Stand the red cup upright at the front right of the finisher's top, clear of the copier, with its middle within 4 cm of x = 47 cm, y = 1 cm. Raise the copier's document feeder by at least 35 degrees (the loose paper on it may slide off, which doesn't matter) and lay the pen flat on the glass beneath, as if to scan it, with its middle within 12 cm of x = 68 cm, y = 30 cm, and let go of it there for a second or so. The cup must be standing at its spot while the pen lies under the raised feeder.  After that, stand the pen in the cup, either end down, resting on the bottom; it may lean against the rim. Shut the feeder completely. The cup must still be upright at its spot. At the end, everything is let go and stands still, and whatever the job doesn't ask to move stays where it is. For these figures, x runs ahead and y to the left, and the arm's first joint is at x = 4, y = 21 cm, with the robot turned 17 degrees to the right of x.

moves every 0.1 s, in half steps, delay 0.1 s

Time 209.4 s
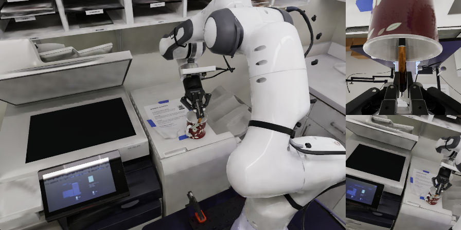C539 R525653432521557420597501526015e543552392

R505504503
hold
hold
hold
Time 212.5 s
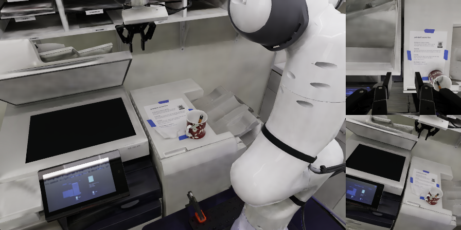C539 R461591456492598520592500538041e542525350

R345536558505504503500
R366568569
R409582565
R438576555
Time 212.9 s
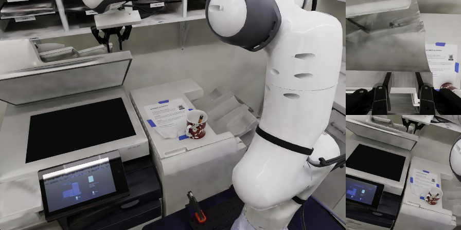C539 R440595460491596525592499539041e534530359

R464548539
R478522524
R487502513
R489496510
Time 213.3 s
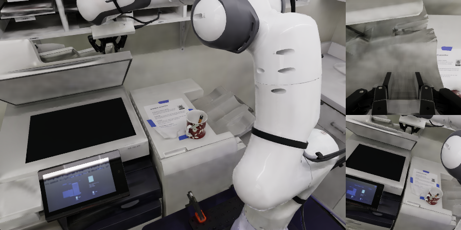C539 R435603465491597524592499538041e529535366

R493498504
R495504503
R500508500
R502508499
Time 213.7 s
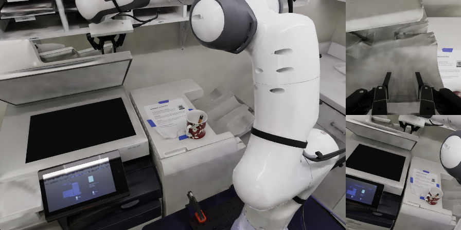C539 R434602466490596525593500537041e528535367

R502504499
R504500499
R504498499
R504498499
